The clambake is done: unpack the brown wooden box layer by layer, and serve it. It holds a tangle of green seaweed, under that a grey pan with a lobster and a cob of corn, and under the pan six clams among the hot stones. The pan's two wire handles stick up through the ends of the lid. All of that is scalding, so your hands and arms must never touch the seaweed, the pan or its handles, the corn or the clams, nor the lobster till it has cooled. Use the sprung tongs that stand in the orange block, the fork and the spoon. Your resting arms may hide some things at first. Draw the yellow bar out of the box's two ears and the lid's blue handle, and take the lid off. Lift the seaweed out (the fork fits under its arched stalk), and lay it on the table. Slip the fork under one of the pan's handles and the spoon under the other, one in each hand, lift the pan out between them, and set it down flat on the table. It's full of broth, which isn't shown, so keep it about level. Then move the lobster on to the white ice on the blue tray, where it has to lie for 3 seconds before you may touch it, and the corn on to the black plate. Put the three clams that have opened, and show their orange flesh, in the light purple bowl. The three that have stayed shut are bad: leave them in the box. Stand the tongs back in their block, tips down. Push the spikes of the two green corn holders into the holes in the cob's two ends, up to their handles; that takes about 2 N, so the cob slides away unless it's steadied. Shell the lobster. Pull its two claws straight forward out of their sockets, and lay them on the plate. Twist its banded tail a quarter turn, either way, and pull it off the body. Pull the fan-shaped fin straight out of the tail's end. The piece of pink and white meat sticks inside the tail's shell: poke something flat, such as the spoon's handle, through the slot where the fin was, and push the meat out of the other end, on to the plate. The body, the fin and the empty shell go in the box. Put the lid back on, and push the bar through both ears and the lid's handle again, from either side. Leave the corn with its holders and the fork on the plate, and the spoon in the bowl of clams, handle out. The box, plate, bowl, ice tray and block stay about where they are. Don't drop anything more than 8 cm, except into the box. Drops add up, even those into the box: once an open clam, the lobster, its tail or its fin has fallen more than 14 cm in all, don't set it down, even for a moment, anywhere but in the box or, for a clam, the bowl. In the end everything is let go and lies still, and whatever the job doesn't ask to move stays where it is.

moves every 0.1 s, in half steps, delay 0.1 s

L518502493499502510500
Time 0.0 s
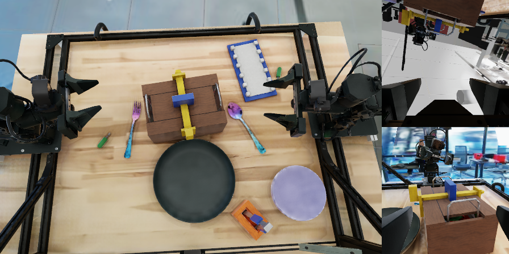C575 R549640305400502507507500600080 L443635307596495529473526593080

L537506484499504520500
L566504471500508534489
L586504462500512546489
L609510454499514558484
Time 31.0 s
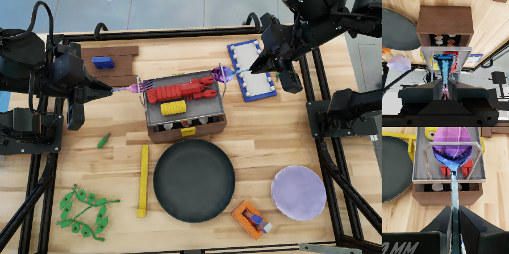C575 R539628320438578489485501599007 L454625305576564512482502598008

R482498579 L482500577
R477498593 L479500591502500500493
R477500597 L479500595
R477500597 L477500597
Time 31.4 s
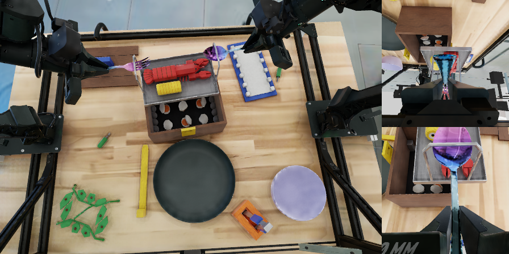C575 R535628336438577489485502599007 L451625321576564512482502598008

R479500597 L477500597
R481508589502500502493 L479510587502502502493
R482516579 L482516577
R487526551 L489528552
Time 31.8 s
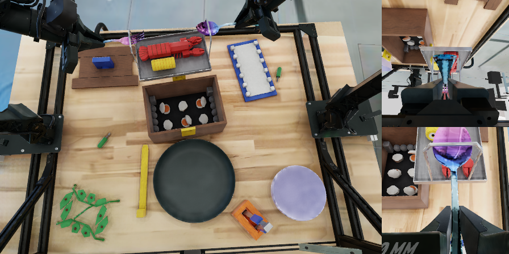C575 R531629354437577489485502599007 L446626339575565512483502598008

R492534530 L494538530
R495558510 L499558510
R498574504 L500576502
R498588502 L500588500
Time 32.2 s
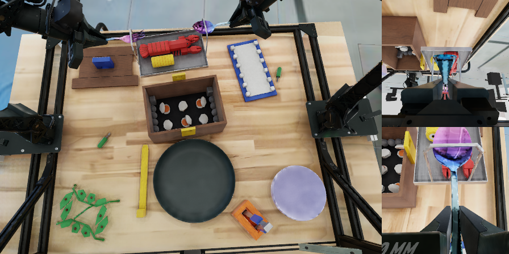C575 R529639360437577489485502599007 L445636345575565512483502598008

R498590502 L500590500
R500586502 L500586500
R500578500 L500578500
R500558500 L500558500
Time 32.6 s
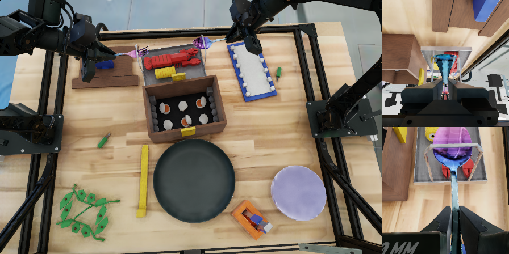C575 R529656360437577489484502599007 L445653345575565512483502599008

R500542500 L498542500
R498530500 L500532500
R500528500 L500530500
R500530498 L500530500
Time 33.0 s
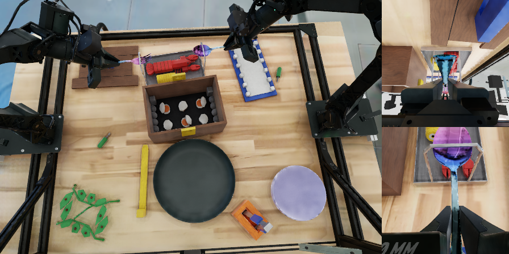C575 R529664360437577489484501599007 L445661345575565512483502599008

R500534500 L498532500
R500520500 L500522498
R500508500 L500508498
hold
